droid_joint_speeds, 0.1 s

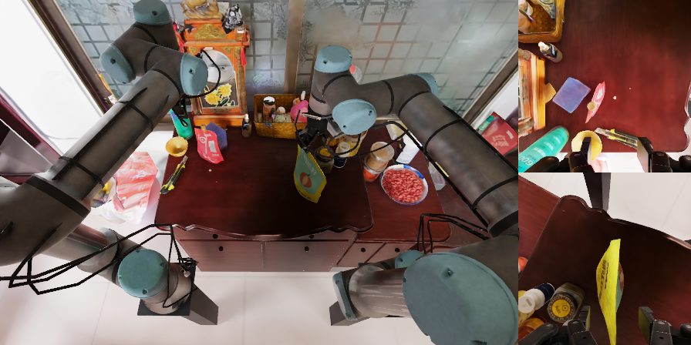R joints 105 -101 108 -98 -90 -12, 363 -116 273, 1 0 -100, -45 89 0, 56. L joints 65 -97 96 -91 -89 -114, 465 280 331, 3 0 -100, -100 2 -3, 52. Camera -181 29 983, 53 3 -84, 1 -100 -3

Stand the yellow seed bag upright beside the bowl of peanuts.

[-0.01, -0.01, 0.00, 0.01, 0.00, -0.01, 0.36, 0.25, -0.10, -0.11, 0.27, -0.02, 0.24, 0.41]
